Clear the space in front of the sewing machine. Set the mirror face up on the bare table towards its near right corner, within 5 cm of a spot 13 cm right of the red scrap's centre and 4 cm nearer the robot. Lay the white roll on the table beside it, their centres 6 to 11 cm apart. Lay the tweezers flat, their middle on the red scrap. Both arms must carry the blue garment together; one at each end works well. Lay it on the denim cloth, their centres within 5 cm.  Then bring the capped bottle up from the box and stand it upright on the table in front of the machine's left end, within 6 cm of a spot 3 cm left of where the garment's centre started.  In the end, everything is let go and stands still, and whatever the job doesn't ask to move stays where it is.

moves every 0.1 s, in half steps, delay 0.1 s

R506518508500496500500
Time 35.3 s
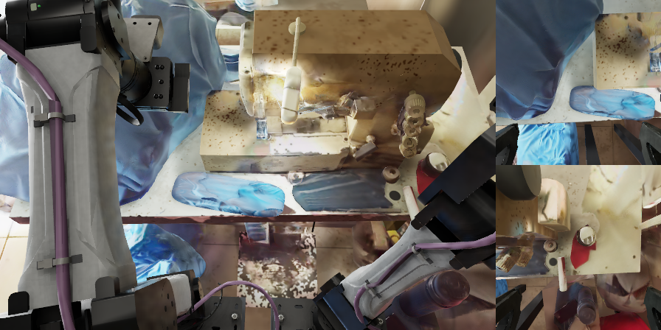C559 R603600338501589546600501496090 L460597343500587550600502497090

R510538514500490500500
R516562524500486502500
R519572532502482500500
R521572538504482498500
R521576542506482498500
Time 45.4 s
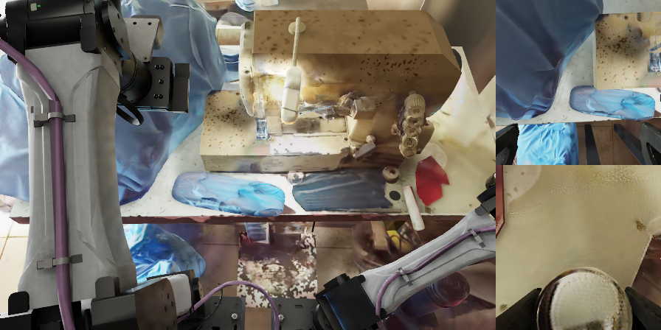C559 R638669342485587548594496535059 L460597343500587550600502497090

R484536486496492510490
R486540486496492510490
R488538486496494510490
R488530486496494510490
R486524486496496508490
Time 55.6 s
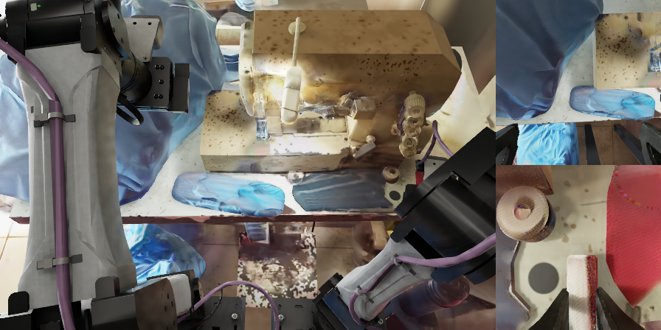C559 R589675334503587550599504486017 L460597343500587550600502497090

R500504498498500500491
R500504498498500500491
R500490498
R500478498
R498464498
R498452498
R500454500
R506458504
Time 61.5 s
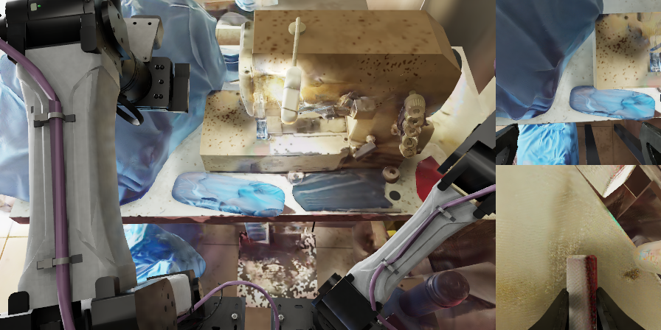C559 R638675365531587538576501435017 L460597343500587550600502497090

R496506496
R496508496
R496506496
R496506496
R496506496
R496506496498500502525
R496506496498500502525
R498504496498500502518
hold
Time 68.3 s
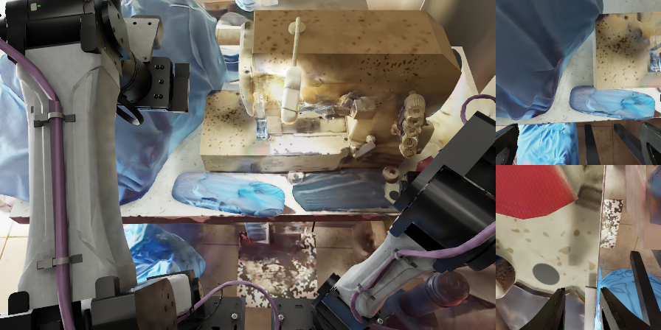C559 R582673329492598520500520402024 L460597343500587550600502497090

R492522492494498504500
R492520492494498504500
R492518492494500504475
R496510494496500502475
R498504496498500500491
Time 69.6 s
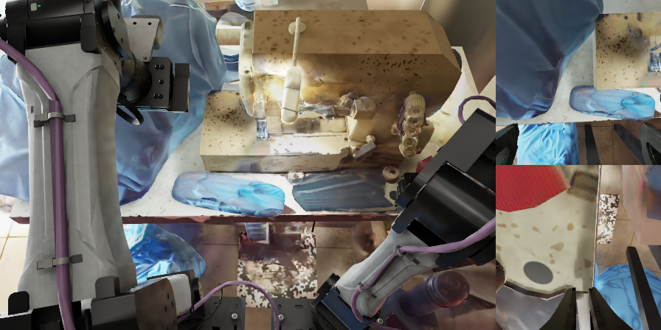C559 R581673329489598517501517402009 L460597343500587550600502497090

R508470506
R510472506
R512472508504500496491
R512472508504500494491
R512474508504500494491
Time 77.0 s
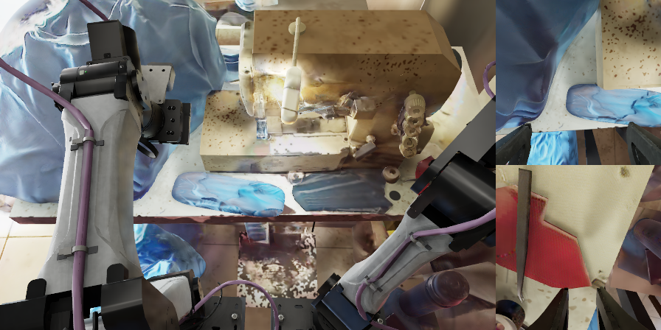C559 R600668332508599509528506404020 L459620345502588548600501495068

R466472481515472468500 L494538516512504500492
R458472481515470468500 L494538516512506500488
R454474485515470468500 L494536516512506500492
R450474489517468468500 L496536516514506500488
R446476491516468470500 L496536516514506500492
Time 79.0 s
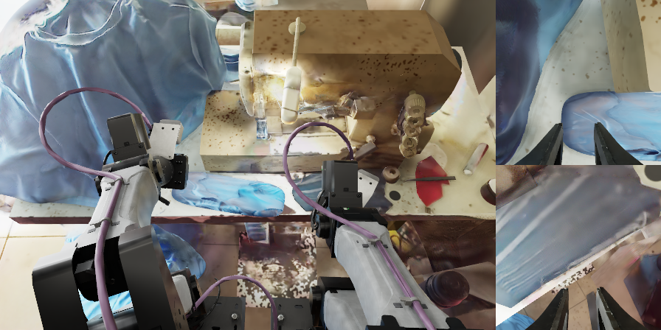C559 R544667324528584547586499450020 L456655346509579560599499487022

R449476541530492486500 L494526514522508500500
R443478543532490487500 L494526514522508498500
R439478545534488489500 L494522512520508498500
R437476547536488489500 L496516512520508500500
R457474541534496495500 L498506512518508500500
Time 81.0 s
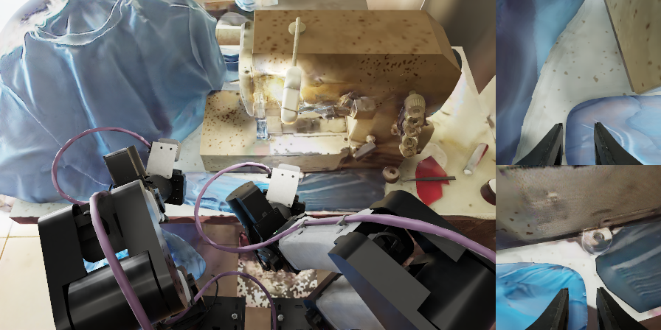C559 R515666335520561577597496477020 L454664347513569572599500483022

R500482512510502502500 L502504496
R500484510510502502500 L502502498
R500486508508502502500
R500488506506502502500
R500490504
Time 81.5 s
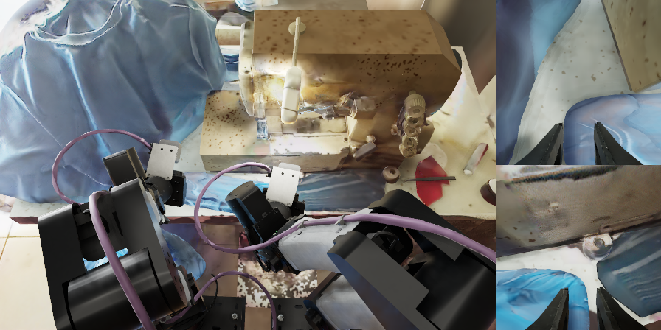C559 R515665336521558579597498476020 L455665347514568572598499482022

R500494504
hold
hold
hold
R498510498 L498508500
R496518496 L496514500
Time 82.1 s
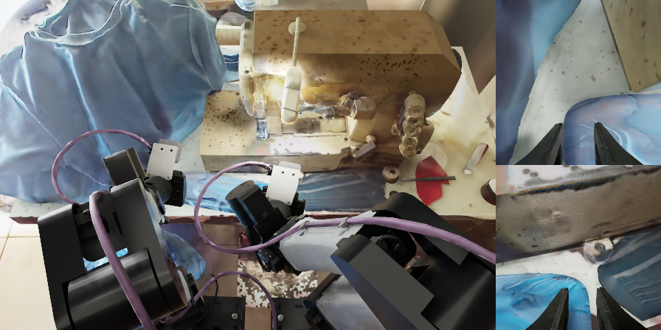C559 R515664336520557580597499476020 L455665347514568572598499482022

R494532496500502498500 L494526500
R494544492 L494534500
R494542496 L494532502
R494532500504504506500 L496528504506500502500
R494518506506504508500 L494516508508500504500
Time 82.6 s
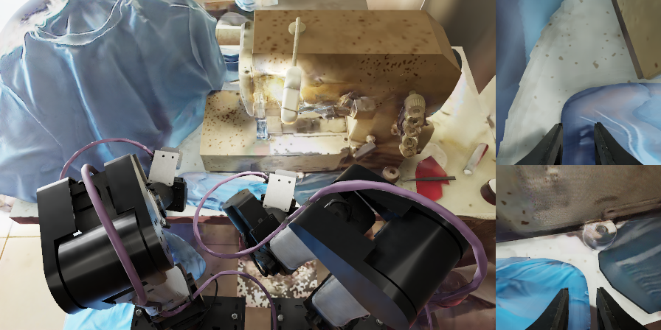C559 R515672335523559578597494477020 L454672346515569571598497482022

R492514506506504508500 L496514506506500504500
R494512502504502508500 L496514500
R496514498502502506500 L498516494
R496512496 L498516492
R496512496 L498516490494498500500
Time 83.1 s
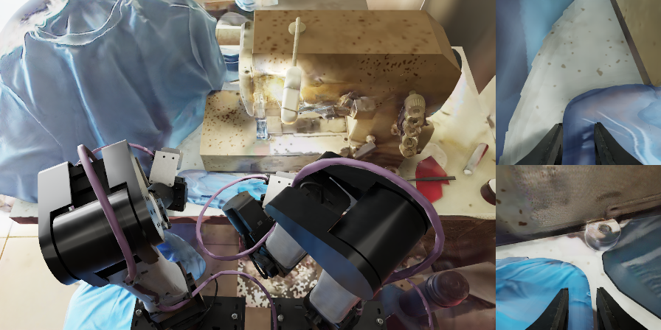C559 R515672336523556580597497475020 L454672348514565574598500481022

R496510494 L498516488492498500500
R496510494 L500516488492498500500
R496510494 L500516488492498500500
R496512494 L500516488492498500500
R496510494496498502480 L500514488492498500478
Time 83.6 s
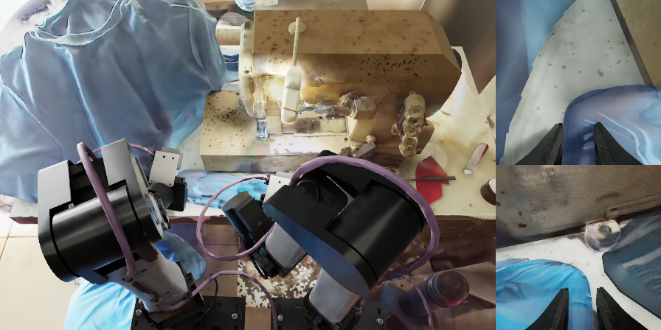C559 R515673336523555580596498474020 L454672349514565574598500481022

R496510494496498502480 L500514488492498500478
R494510494494496502489 L508514488492500496491
R494510494494494502490 L508512488492500496491
R494508496494496500490 L508512488492500496491
R496500496496496500490 L506502490494500498491
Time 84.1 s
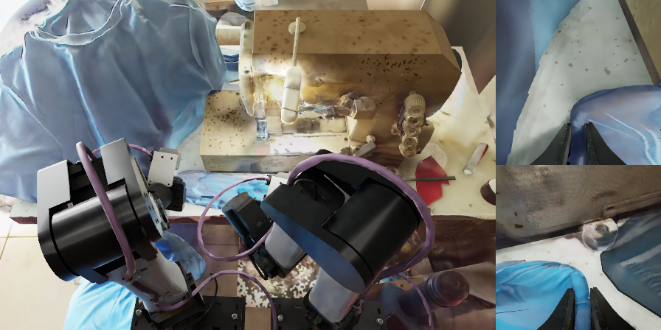C559 R515673336524555580596499472010 L452673348512566574598502483010

R494492496 L506494492
R494476496 L508478494
R494464498 L510466496
R492458502 L510458502
R490458506 L512450512506504496491
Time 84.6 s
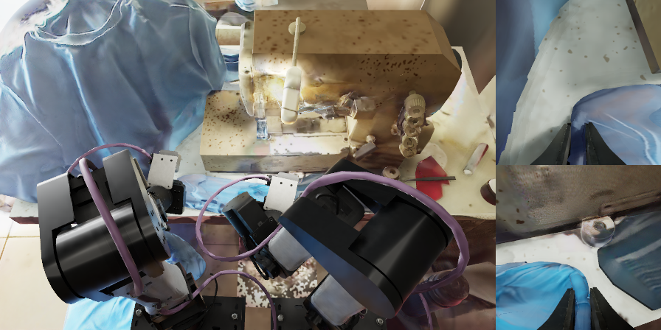C559 R515671334523558578597497474010 L452673344510571569599500485010

R488466512 L512454522510506496491
R488472514 L510456528514508498491
R490478516506502504490 L510462530516508498491
R488476516508502506490 L509460532518508500491
R488474518510502506490 L507458534520508500491
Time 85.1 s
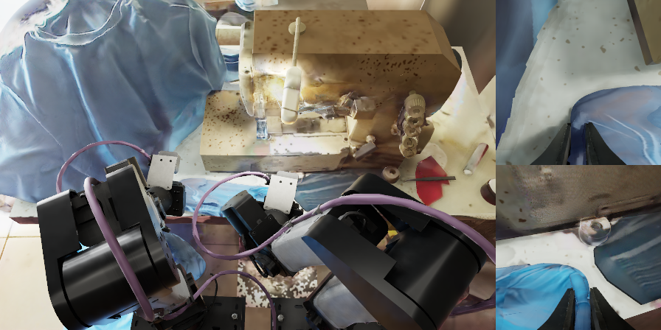C559 R515670333523560577597494475010 L453672342510574567599498487010

R486474520510502508490 L507458536520508500491
R486476518510502506490 L507460534520508500491
R490482516508502506490 L508466530516508500491
R494490508506500504490 L506474522512506498491
R498496502 L504486512508504498491
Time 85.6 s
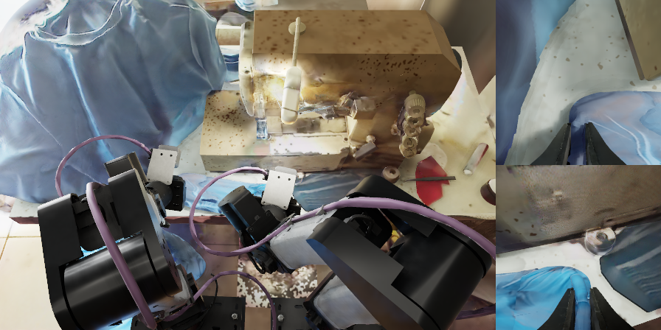C559 R514666335523557579597498474010 L453668346512569571599500483010

L500494506
R502504498
R504506496
R504508494 L496504498
R506508494 L496504496
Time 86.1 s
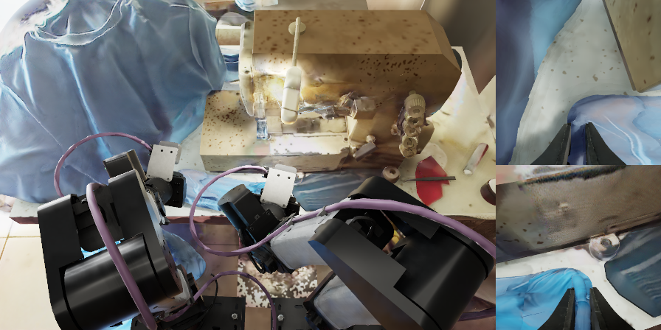C559 R513665336521556580597500474010 L454666347514567573598500482010

R506508494496500496490 L496504496
R506508494496500496490 L496504496
R506506494496500496490 L496504496
R506508494496500496490 L496504496
R506506494496500496490 L496504496
R506506494496500496490 L496504496
R510498492 L502498494
R514490490 L508490490
R522478488498498496490 L518476486
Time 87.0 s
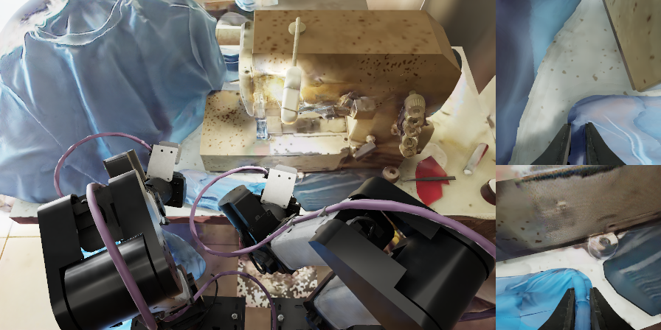C559 R513665335521556580597500474010 L455666347514568572598499482010

R528468486 L526466484500496502491
R536466485498496494490 L530464480500494502491
R542466483496498492490 L526466478498490500491
R550470481494498490490 L526470478496488500491
R552472481494498490490 L526474478496486500491
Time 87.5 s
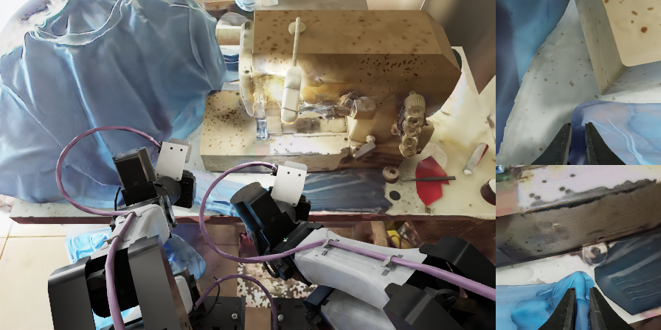C559 R517657333516555582598503478010 L463658344516566574598499479009

R558478483496498490490 L530476480496484502491
R562482485496496490490 L530480482496482502491
R564488489496496490490 L530488484496480502491
R562488493496494490491 L526492486496478504491
R554492497498492492491 L522496490498478504491
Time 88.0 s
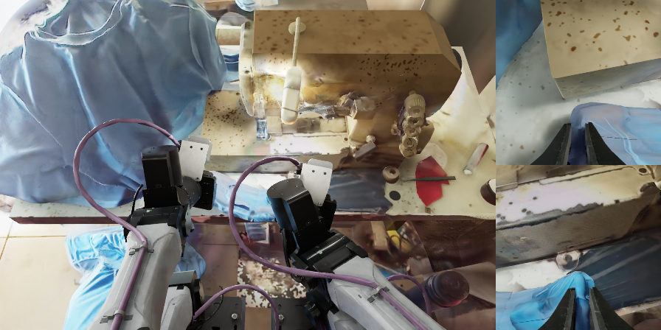C559 R528652331516555582598503479010 L475652340517566573598498478009

R550492501500492492491 L518500492500476504491
R544494505500490494491 L512502496500476504491
R540490509504490496491 L510502498502476504491
R538484511506490496491 L510498500504476506491
R536480513510490496491 L512498502504478506491
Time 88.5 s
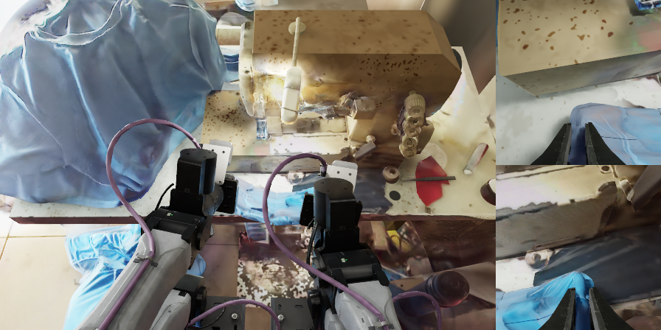C559 R539654330515558580598500481009 L484653338516567573598498481009

R536476517512488496491 L512498504506478506491
R538474519514490496491 L510494508506476504491
R540470523516488496491 L516486510510476504491
R542466525518488494491 L520480514512478502491
R548462527520488494491 L526474518514478502491
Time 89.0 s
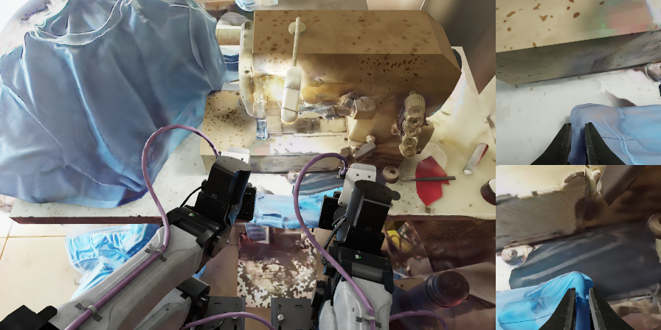C559 R547657329512561578599502483009 L491656335512570571599500484009

R552456529522488492491 L532470521516478500491
R560452531522486490491 L540470519516478500491
R565446535524484486491 L544468519518476498491
R573440539526484484491 L548468521518476498491
R575442539526482482491 L548470523518476496491
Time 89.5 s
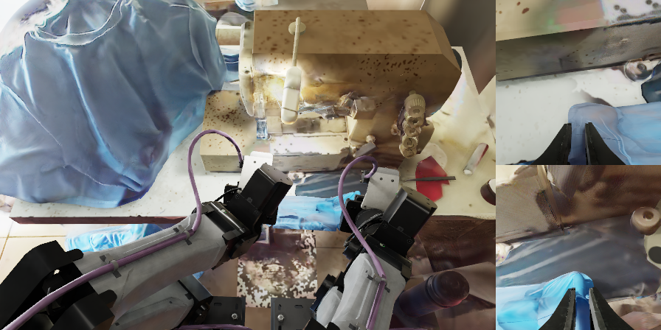C559 R557659329507562578599508485009 L502657333509570571599502486009

R577446539524484480491 L548474523518476496491
R579452537524484478491 L546478523518476496491
R581460539522486478491 L548484525518478496491
R583468537520486480491 L546492525518478498491
R581474539520488480491 L544498525518480498491
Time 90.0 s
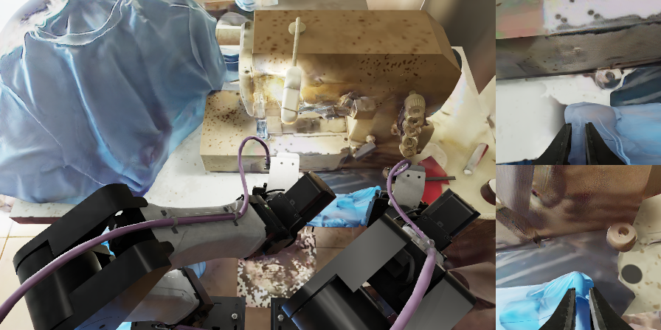C559 R568660332501558581599510492009 L514658334504568573600502492009

R581482537518488480491 L546502525516482498491
R571490533516490482491 L540506525516484498491
R566498529514492484491 L540510523514488496491
R552512523512494486491 L530520518512490496491
R538522517508496488491 L524526516510494496491
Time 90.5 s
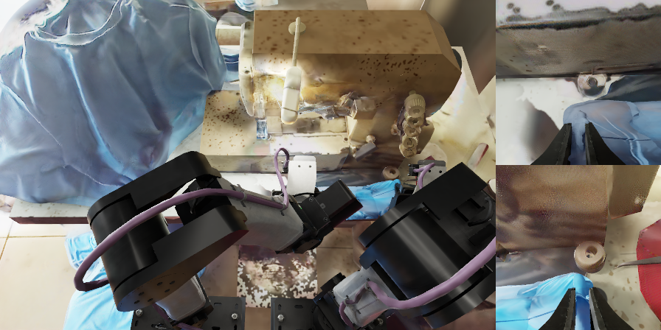C559 R580662337500553585600506496009 L520663336498565576600503500009

R526524512506496490491 L522522514510496496491
R518524508504496492491 L520520512510500496491
R512526504502496494491 L518518510508502496491
R508528502 L512518506506504498491
R508524500 L502518506506502502491
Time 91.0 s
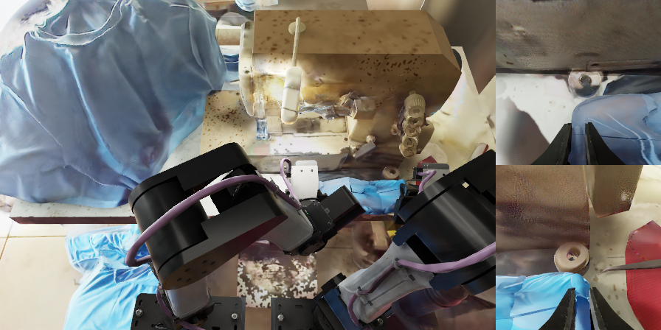C559 R583667339501551586600504497009 L523668338499564577600499502009

R508518500 L494512504506500506491
R508516498 L490514506506500508491
R510518498 L488514504506500508492
R512520498 L484518504506500508492
R512518498 L484516504506500510492
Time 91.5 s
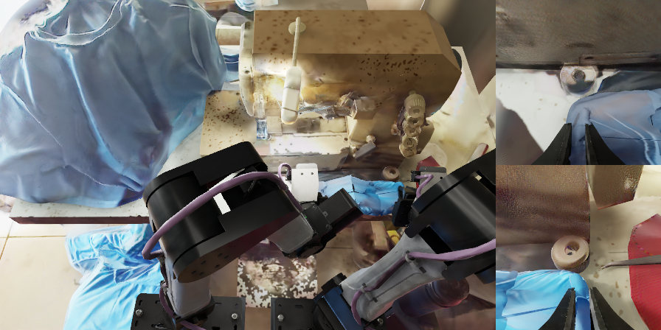C559 R583670339500550586600504497009 L524671338501564577600497501009

R510514498 L484512504504500510492
R510510498 L484510502504500512491
R510508498 L482510502502498512492
R510508498 L482510500502498514492
R510508498 L482510502502498514492
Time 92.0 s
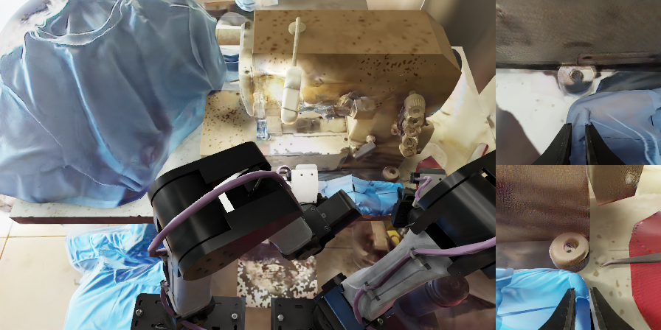C559 R584671339500550586600504498010 L524672338502563578600496501009

R508506498 L482508500502500512492
R508506498 L482508500502498512492
R506504498 L486506498500500510492
R506502500 L486506498500498508492
R504502500 L488506498498498506492
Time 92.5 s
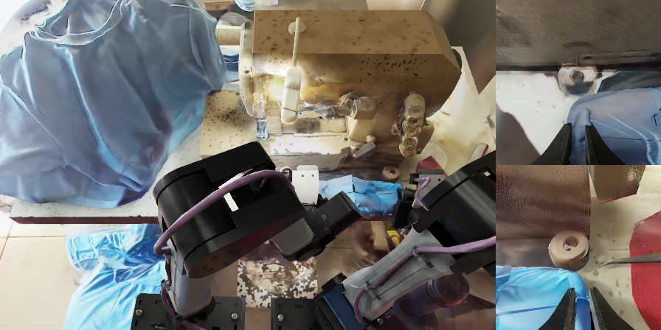C559 R584671339499550586600503499010 L524672338501562579600498500009

R506502500 L488504498
R506502500 L490504498
R506500500 L490504498
R504500500 L492504498
R504500500 L494504498
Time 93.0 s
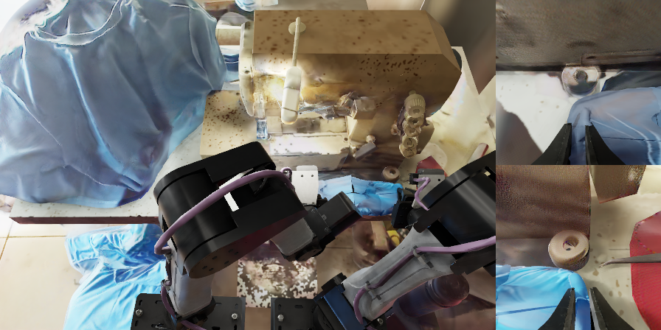C559 R584672339499550586600503499010 L523672338500561579600500500009

L496504498
R504500500 L498504498
hold
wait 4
R504498500500502500514 L498502500500500500514
R504498500500502500512 L500502500500500500514
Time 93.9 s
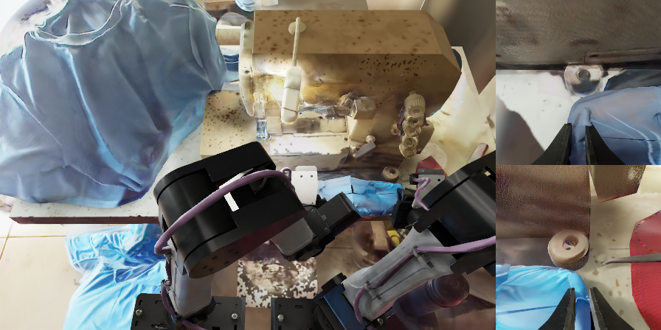C559 R584672339500551586600503499011 L523672338499562579600501501010

R502498502502500498510 L500502500500500500511
R494494502 L508500498
R492494502504498504500 L508500498
R492494502 L508500500
R492490502504498504500 L508492498
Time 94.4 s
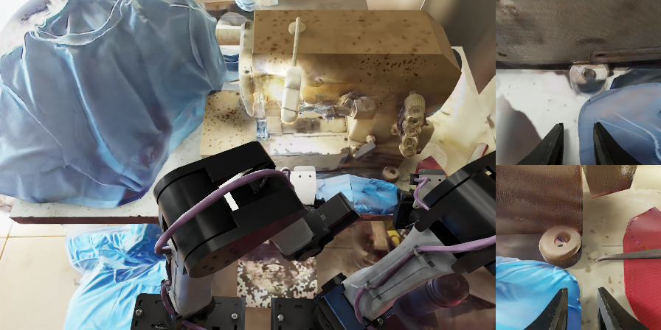C559 R585673339502552585600500497021 L522672338497562579600502502021

R492486500 L508484498
R492482500 L508478496
R492478500 L508470496
R492474500 L510456494
R490474498 L514440496502502492500
R490472496502498506500 L518428500504500490500
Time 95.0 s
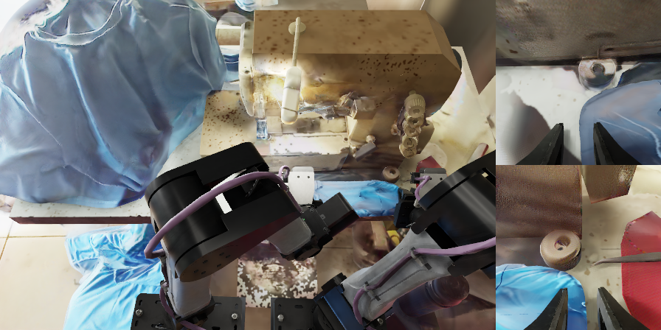C559 R585671339503552586600499497021 L519672336494565576600508501021

R490470496502498506500 L524418504506498486500
R490462494502498506500 L500426504502494484500
R490456494502498506500 L474438500496488482500
R492458494502498506500 L446450499492482482500
R492464496502498506500 L426464501490478484500
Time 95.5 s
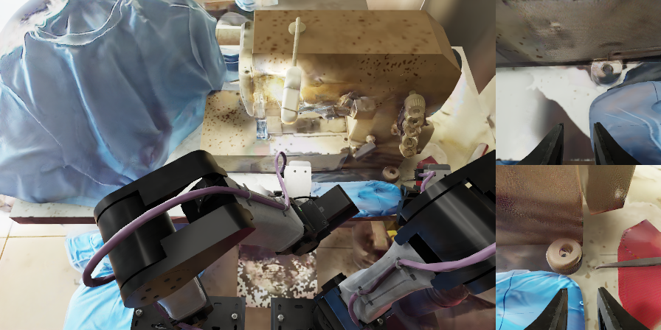C559 R585665338503552585600499497021 L513664334493570571600507503021

R490472494502498506500 L420474499488478486500
R490480496502496506500 L454474501494486486500
R494478494502500504500 L458472505494488486500
R496476494500504504500 L454468509494488486500
R498474494500506502500 L448468513496486486500
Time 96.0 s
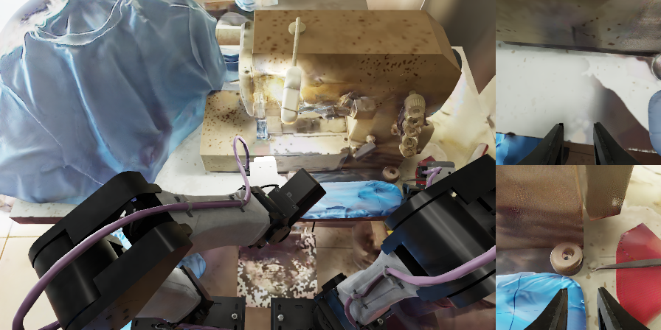C559 R585662337503552585600501496021 L497664332485579560599507515021

R504478482496514504500 L444464513496488488500
R508484470492520508500 L442464511494490488500
R506492470492518510500 L458468513498492490500
R509500456488524510500 L458466511500494490500
R509508446484528512500 L454466513500494490500
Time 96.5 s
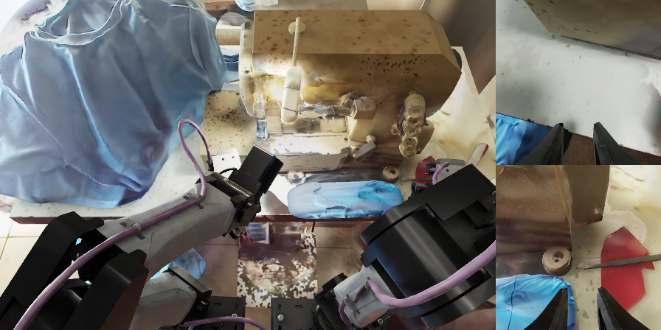C559 R588658334511554583599498489021 L483662331482585549597506525021

R511512432482532514500 L440458517500492490500
R513516428482534514500 L436454519500492490500
R507526426482534516500 L442454519502496490500
R503532428482534516500 L444448525504496490500
R501534428482534516500 L444442529508498492500
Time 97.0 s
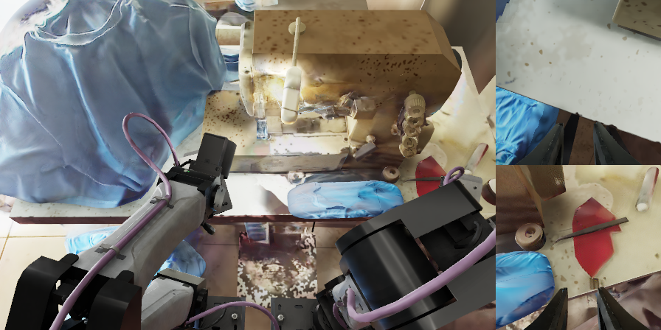C559 R592660322525563574595499469021 L467661327481591535593506536021

R501532430482534516500 L441440533510500492500
R501534432482536516515 L438440531512500494500
R499534432482536516514 L434442529514500496500
R499538432484536516523 L430442529514502498500
R501538430484536516516 L426444527514502500500
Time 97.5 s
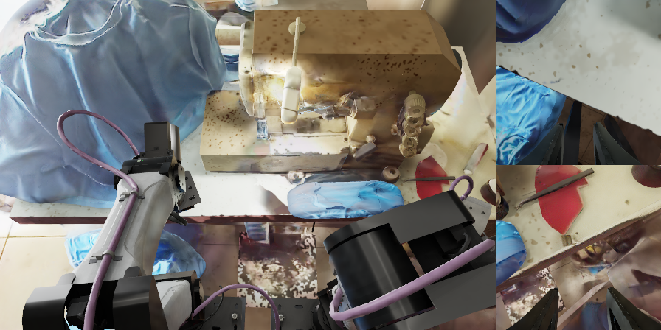C559 R595666310535572560587500450041 L453658325484595528590503543021

R501538432486536516524 L420444527512504502500
R499540434486536516515 L414444525512504504500
R493532454490526514508 L438450529516506506500
R493534454490524514515 L436450527516508508500
R497532452492526514515 L428450523516506508500
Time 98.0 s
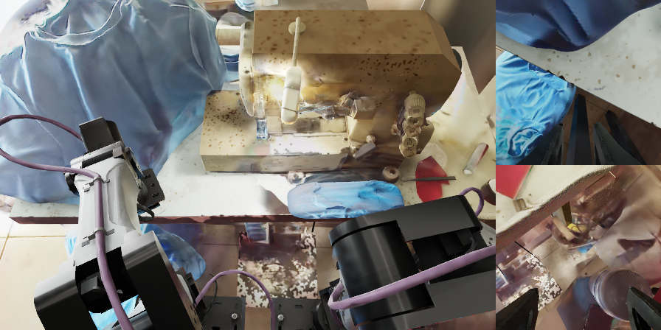C559 R597670300540578548577499437067 L441655323487596523588501547021

R497530458492524514508 L428450525516504508500
R497530458494524514511 L418448523516504512500
R497528458494524512511 L416450519516506512500
R499526458494524512506 L414450519516504512500
R501522464494522510500 L410450517516504514500
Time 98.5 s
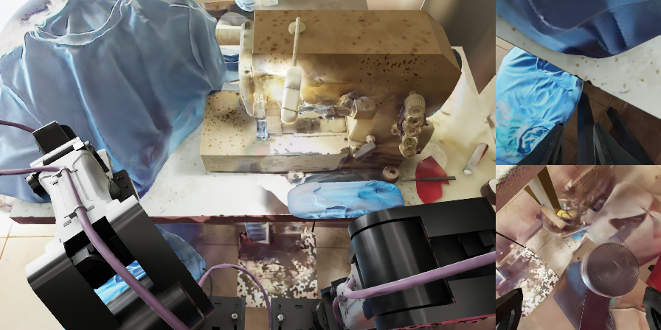C559 R597676292540584537567500426088 L428653320490597522587498549021

R500518470496520508500 L418450519516506516500
R500514474498518506500 L420452517516506516500
R502510476498516504500 L428452517516506516500
R500508482498512504500 L442456521516506516500
R498508486500510504500 L448456521516506516500
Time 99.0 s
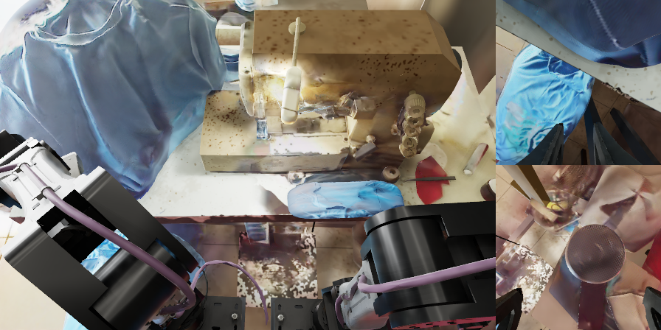C559 R598679288540586531561500421088 L418651318491597522587497549021

R498506488500510504500 L450458521516504518500
R500504488500510504500 L448456521514502518500
R500504490500510504500 L448456521514502518500
R500504490500508504500 L448456523514502518500
R500502490500508502500 L448458521514502518500
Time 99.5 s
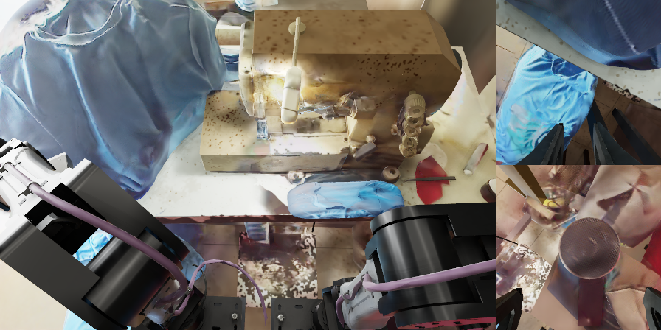C559 R598680286540587529559500419088 L414650317492597523588496548021

R502502490500508502500 L450458519514502518500
R502500492500508502500 L456460521514502518500
R502500494502506502500 L460460523514502518500
R502500494502506502500 L464460525514502518500
R502498496 L464460525514500518500
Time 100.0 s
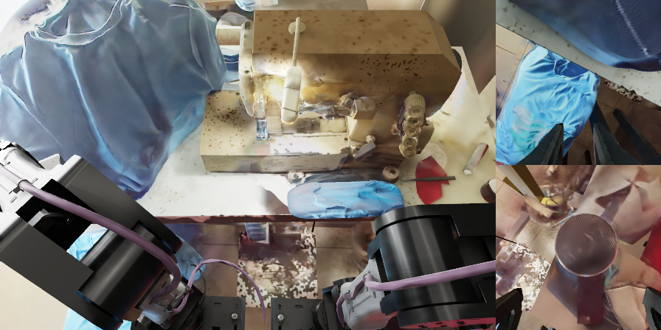C559 R597681285540587528557500418088 L412650317492597524588496547021

R502498498 L464460523514500518500
R502496498 L464460523514500518500
L468464521512500518500
L478474516510500514500
L488482510506500510500
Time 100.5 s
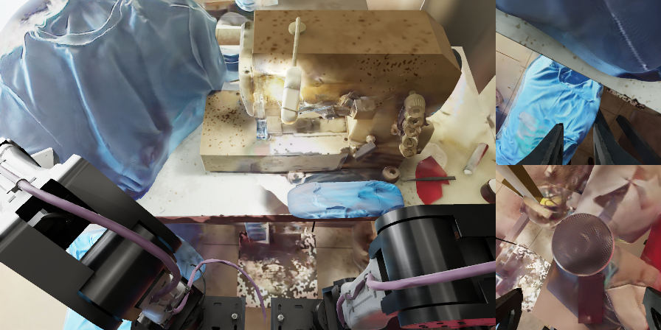C559 R598680285540587528556501417088 L409647319487595528588498547021

L494486506504500506500
L498492504
hold
hold
hold
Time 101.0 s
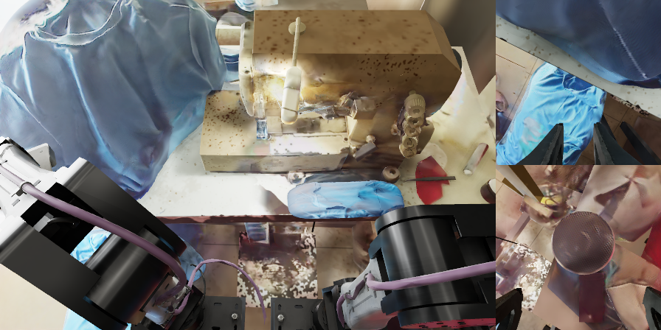C559 R597681285539588528555502417088 L408645320485594529589500547021

hold
hold
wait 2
R504510504
R510518506
R516532510
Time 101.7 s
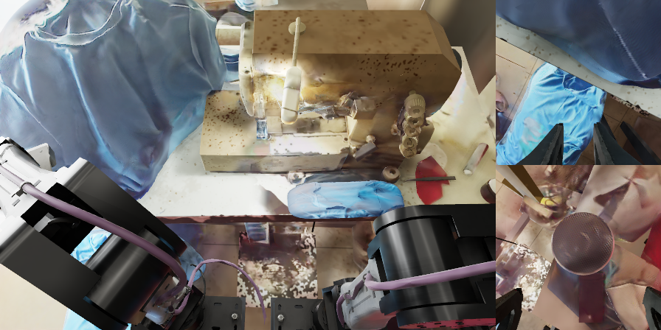C559 R598681285539588528555501417088 L408645320484594529589500547021

R522540514
R528542516
R534540519498500492500
R536540519498500492500
R536540517498500492500
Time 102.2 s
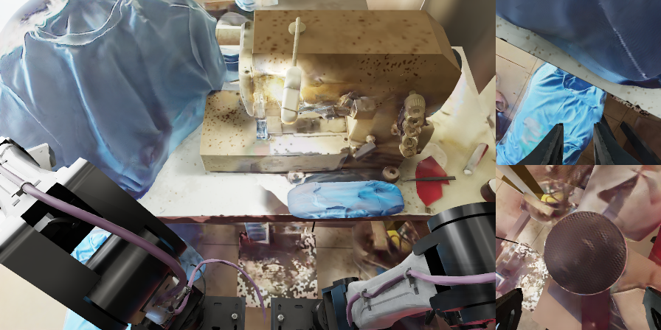C559 R600690287537589528555504417088 L408645320484594529589500547021

R536540517498500492500
R534542517498500492500
R528536514498500494500
R522532512498500494500
R516522508498500494500
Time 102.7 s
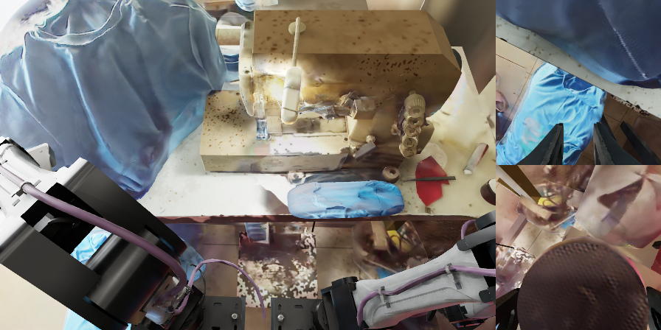C559 R606697289538588529555503417088 L408645320484594529589500547021

R510520508
R502516506
R500512504
R496512504
R496512502
